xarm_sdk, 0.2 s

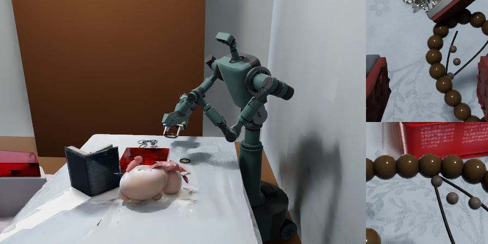R 470 28 103, 49 74 -46, 83 -55 1, 70. L 486 64 155, 27 -55 -79, -89 -45 0, 32. Camera 1020 1740 837, -32 -88 -34, -94 34 0
right.set_servo_cartesian([469.6, 28.0, 103.1, 179.2, -62.6, 57.0])
right.set_gripper_position(694)
left.set_servo_cartesian([486.2, 63.9, 155.3, 179.8, -37.7, -63.1])
left.set_gripper_position(318)

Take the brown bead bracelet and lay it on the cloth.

right.set_servo_cartesian([469.0, 28.8, 106.4, 179.5, -62.7, 56.7])
right.set_gripper_position(288)
left.set_servo_cartesian([492.2, 55.9, 123.8, 179.7, -37.6, -63.0])
left.set_gripper_position(314)
